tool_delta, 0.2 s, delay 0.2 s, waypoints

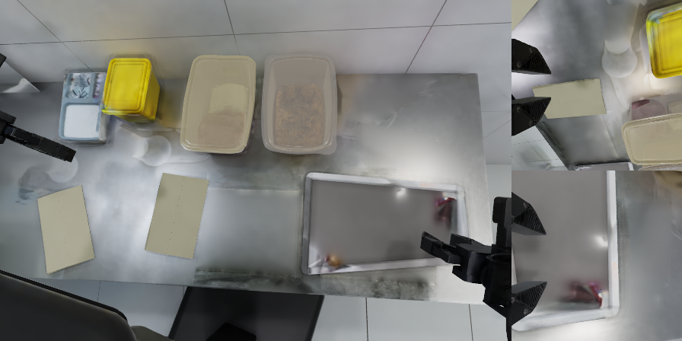R 299 774 39, -13 93 35, 98 16 -7, 55. L -490 642 217, 50 85 -17, 80 -52 -28, 28. Camera 870, -12 96 25, 99 12 0

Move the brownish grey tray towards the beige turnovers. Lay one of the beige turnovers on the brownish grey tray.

R512551508506482500482 L479525592529502490498
